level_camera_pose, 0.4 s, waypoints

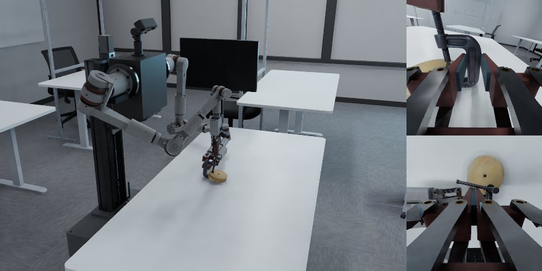R 64 741 1771, 1 100 0, -34 0 -94, 0. L 16 805 1767, -37 12 -92, -92 -17 35, 21. Camera 865, 0 34 94, 100 0 0
R516685693501600500466500406000 L504701692463512408408483535021

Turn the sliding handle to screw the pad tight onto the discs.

R520686691501600499465499406000 L504702692463515408408480534000
